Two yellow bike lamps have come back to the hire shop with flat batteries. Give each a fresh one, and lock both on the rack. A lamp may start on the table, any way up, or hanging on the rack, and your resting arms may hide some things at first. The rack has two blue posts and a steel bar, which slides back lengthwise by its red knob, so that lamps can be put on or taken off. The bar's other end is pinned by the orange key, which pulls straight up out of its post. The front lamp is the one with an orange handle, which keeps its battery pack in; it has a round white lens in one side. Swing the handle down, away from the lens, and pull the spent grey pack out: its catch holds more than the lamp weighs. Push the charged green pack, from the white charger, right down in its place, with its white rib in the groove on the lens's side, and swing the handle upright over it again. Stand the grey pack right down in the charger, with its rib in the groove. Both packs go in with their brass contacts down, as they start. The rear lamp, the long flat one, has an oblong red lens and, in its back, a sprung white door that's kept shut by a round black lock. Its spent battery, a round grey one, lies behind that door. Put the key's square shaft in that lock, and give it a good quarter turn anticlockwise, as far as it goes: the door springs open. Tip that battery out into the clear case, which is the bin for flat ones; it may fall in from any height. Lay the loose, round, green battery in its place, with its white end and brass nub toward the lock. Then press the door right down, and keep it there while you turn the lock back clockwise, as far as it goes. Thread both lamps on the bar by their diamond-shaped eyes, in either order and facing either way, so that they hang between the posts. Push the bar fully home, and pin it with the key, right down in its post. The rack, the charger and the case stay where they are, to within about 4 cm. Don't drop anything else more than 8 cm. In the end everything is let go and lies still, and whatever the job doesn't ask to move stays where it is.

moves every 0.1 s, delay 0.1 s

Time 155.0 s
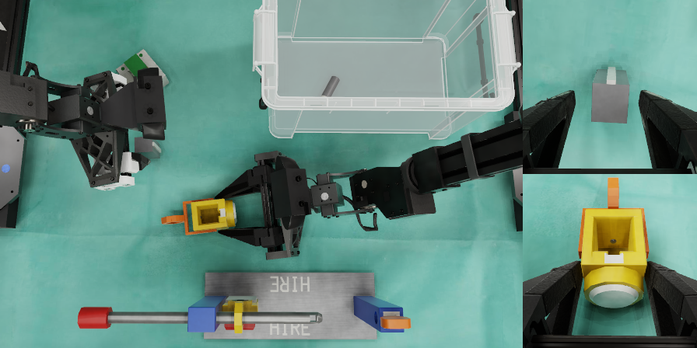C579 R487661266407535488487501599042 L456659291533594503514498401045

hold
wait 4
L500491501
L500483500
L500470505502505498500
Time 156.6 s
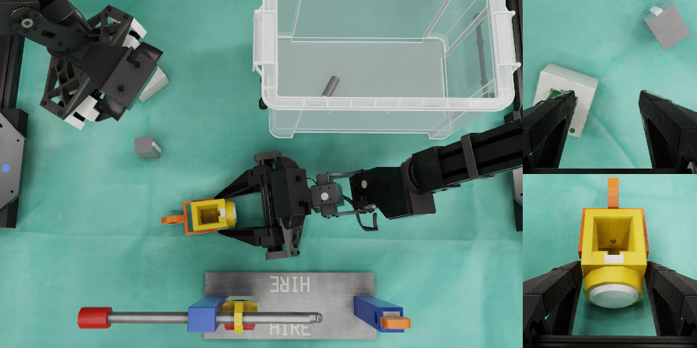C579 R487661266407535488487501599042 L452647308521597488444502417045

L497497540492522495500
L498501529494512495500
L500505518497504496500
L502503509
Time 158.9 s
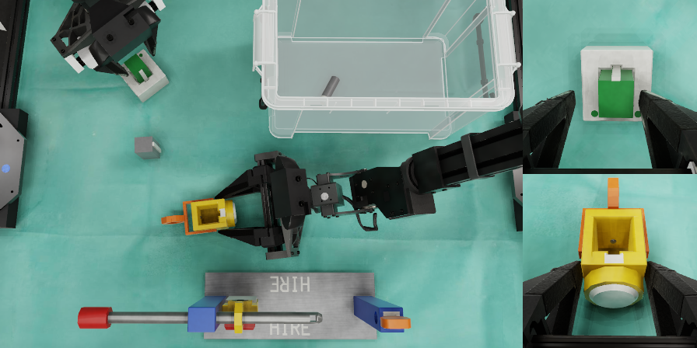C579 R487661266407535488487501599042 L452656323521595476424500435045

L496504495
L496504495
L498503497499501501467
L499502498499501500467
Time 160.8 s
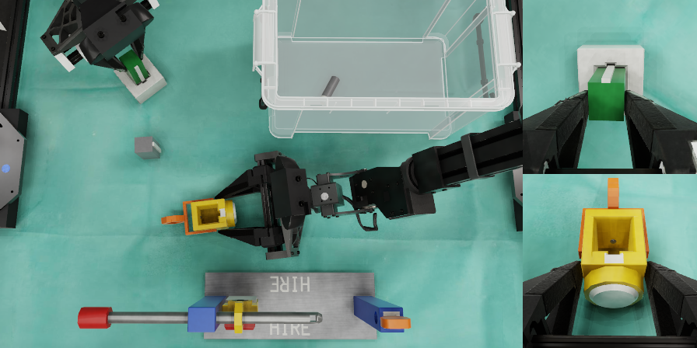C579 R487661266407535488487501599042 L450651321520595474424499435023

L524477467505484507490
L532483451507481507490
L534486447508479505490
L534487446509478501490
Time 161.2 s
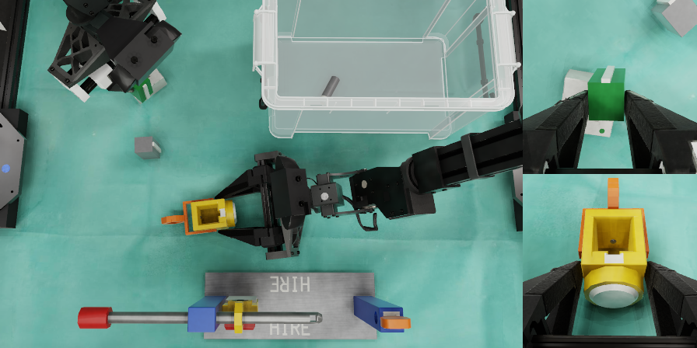C579 R487661266407535488487501599042 L458645306514598483444494417023

L535486446509477498490
L536486445507475495490
L537485445505474492490
L538486445503472489490
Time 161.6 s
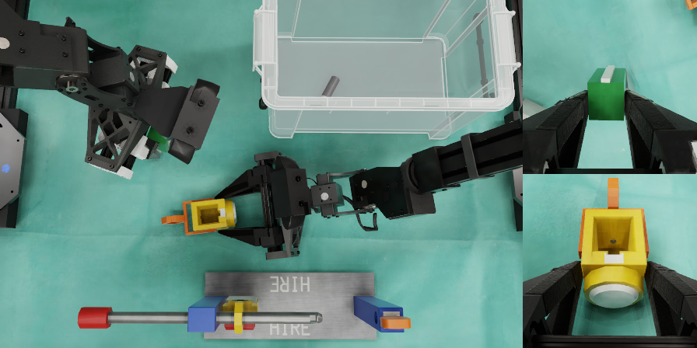C579 R487661266407535488487501599042 L466643288516598495472500404023

L538487444501472487490
L534493451499476487490
L530500459498480488490
L521507476498489491490
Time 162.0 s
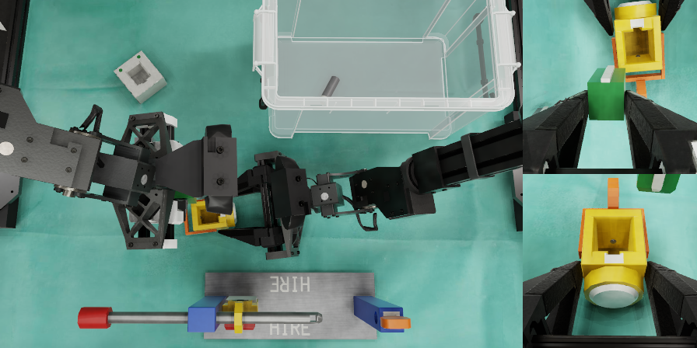C579 R487661266407535488487501599042 L476642268528596503511500401023

L515510489499496494490
L511506498500500496490
L506502500
L505498500
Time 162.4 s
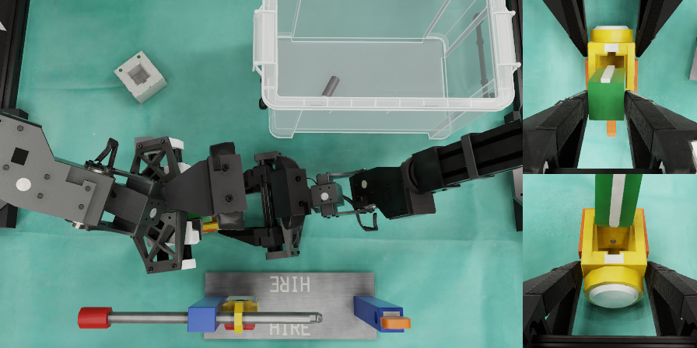C579 R487661266407535488487501599042 L479645265532595503514499401023

L504498500
L505497501
L505497501
L504498501
L504498500
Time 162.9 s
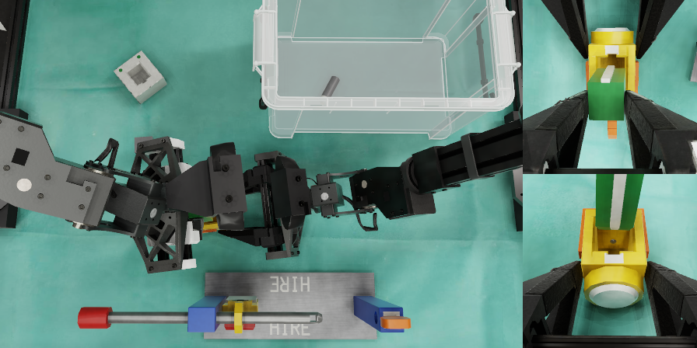C579 R487661266407535488487501599042 L480645265532595503514499401023

L503498500
L503498500
L502498500
L502498499
L502498500
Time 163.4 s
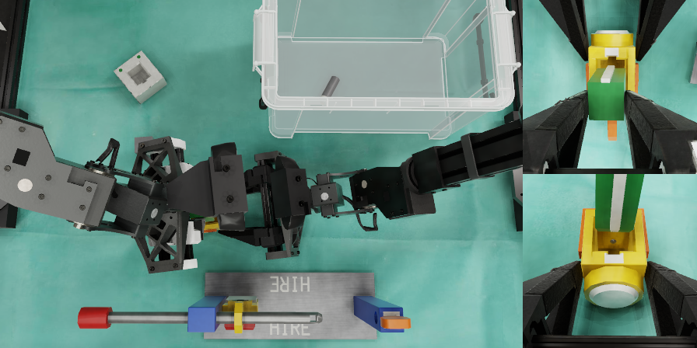C579 R487661266407535488487501599042 L480645265533594504513499401023

hold
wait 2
L501500499502500501490
L500501499504500503490
L501501499504501503490
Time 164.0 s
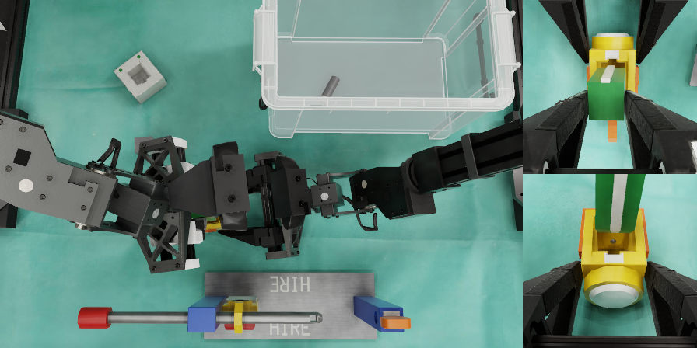C579 R487661266407535488487501599042 L481645266532595505515501401023

L501501498504501503490
L500504499503501502490
L499508498
L499506498
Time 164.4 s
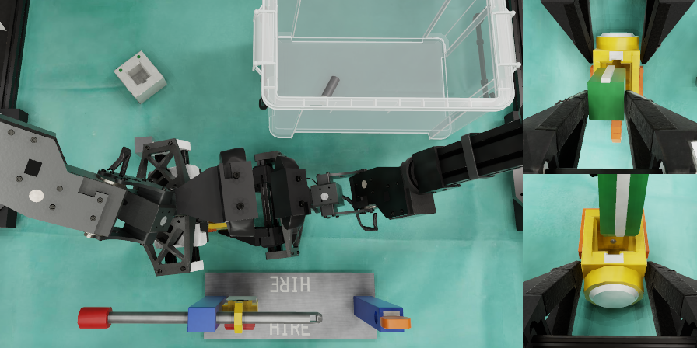C579 R487661266407535488487501599042 L481646266530595508514504401023

L498505498
L497503498
L497503499
L498503498
L498503499
L497505499
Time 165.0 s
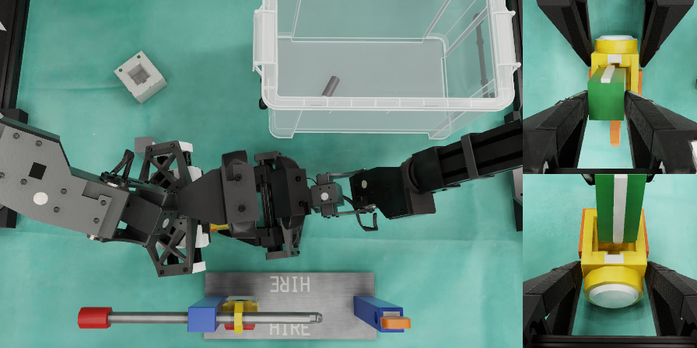C579 R487661266407535488487501599042 L481646265530595508513504401023

L496508500
L497509500
L497510500
L498513500
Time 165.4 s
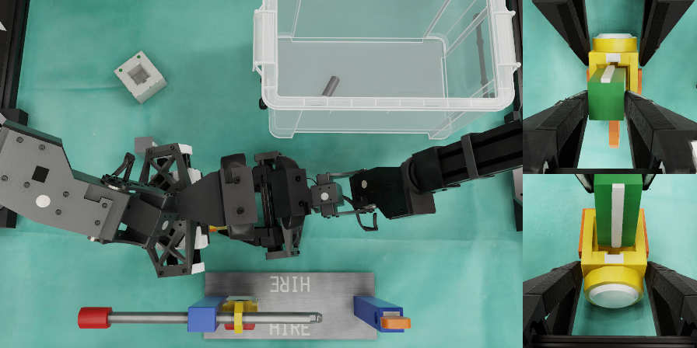C579 R487661266407535488487501599042 L481649265530595508513504401023

L498515500
L496518501
L497517501
L496517502
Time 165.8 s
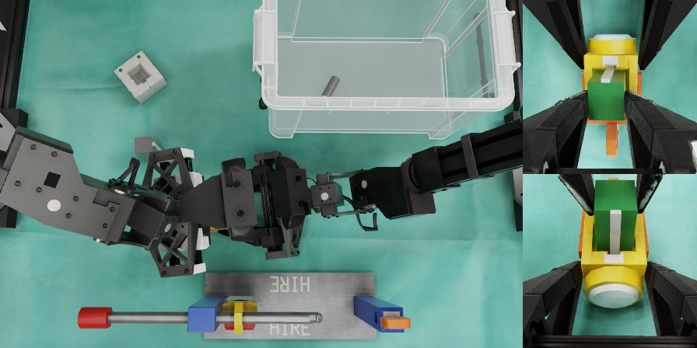C579 R487661267407535488487501599042 L481653265530595508513504401023

L495516501
L495511501
L495507501
L495505502
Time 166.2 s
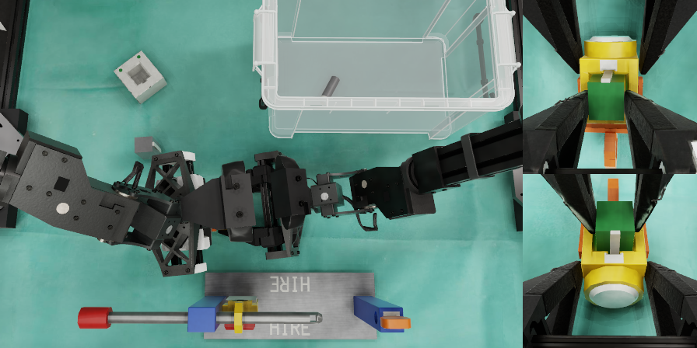C579 R487661267407535488487501599042 L481657265531595508513504401023

L496504502
L495504502
L496503501
L496503501
L496504501
L497503501
L497503501
L497503501
L497503501
L498502501
L498502501
L497503501
L498502501
L498502501
L497503501
L497503501
L497503501
L497503501
L497503501
L497503501
L497502501
L497503501
L497503501
L498502501
L497502501501500501518
L498502501500500501518
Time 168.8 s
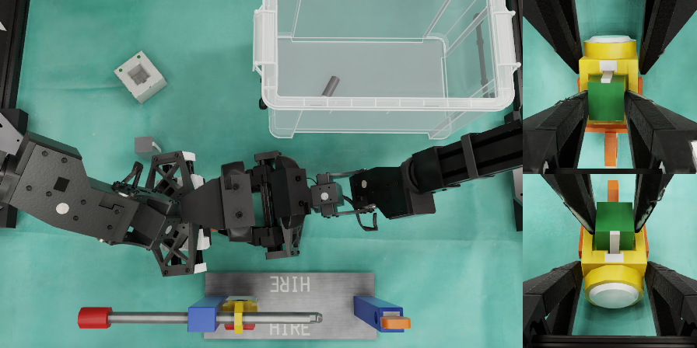C579 R487661267407536488487501599042 L480658265530595508513504401027

L499501501500500501513
L502499498
L502499497
L503498497
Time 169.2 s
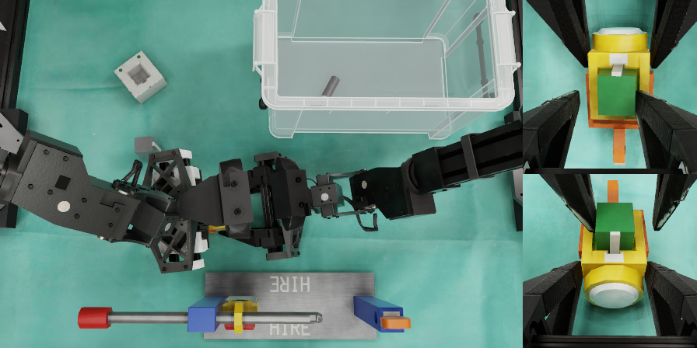C579 R487661266407536487487500599042 L479658266529595509514505401038

L503498497
L503491497
L503485497
L491477495498501498493
L482471493496500496492
L476474491495500495489
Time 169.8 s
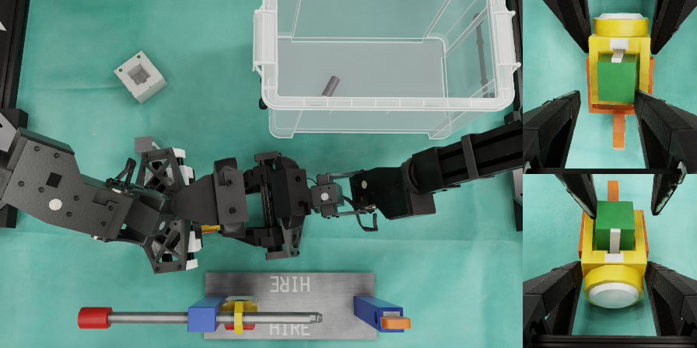C579 R487661266407535488487501599042 L474655266527596508514504401033

L474479492495500494493
L483490493496501495500
L495498495497501495500
L503499496498500496500
